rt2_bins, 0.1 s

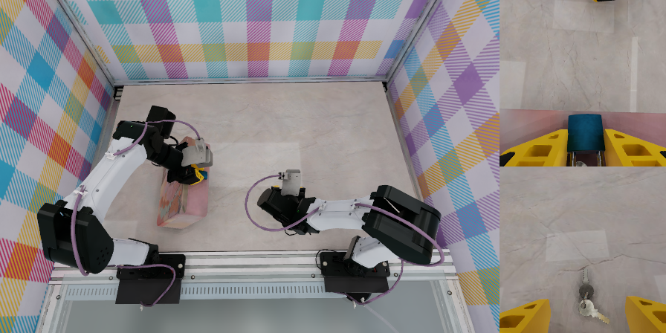R 234 -115 50, 77 -4 -64, -5 -100 0, 50. L 234 149 181, -1 -56 -83, -100 -5 5, 24. Camera -121 -3 913, 45 1 -89, -1 -100 -1

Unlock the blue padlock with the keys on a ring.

0 128 128 128 128 128 128 121 128 130 128 125 127 128 255
